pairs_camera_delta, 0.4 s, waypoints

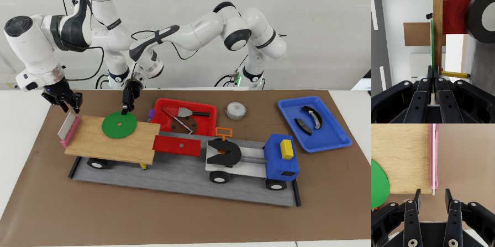R -438 -54 822, -3 58 81, -99 -11 4, 41. L -261 -45 916, -11 81 -58, -2 58 81, 4. Camera 907, 3 -58 -81

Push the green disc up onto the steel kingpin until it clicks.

R: position x=+0 y=+0 z=+0 grip=-1 | L: position x=+23 y=-54 z=+26 rotation rx=-0.1 ry=+0.2 rz=+1.1 grip=-4
